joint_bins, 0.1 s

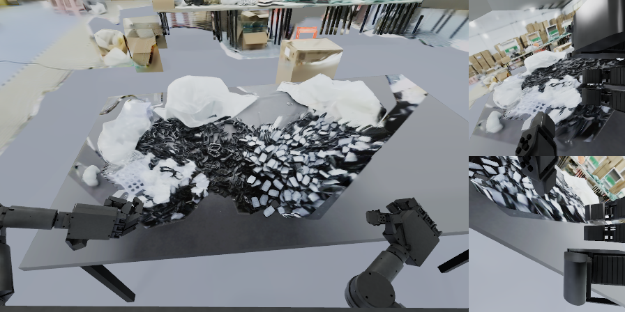R joints -110 88 -135 104 69 96 119, 418 -456 221, 71 15 -69, -15 99 6, 57, tips -59 -58 142, -74 -124 140, -49 -141 138, -6 -90 64. L joints -91 -71 -125 86 -75 -114 -8, 452 382 203, 83 31 -45, 31 -95 -8, 57, tips -58 78 132, -67 142 127, -45 166 130, -11 105 32. Torso joints 161. Base. Camera 56 -1 831, 71 0 -70, 0 -100 0

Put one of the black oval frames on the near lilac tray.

128 128 128 128 128 128 128 124 128 128 128 128 128 128 128 128 128 128 128 128 128 128 128 128 128 128 128 118 128 128 128 128 128 128 128 128 128 128 128 128 128 132 128 127
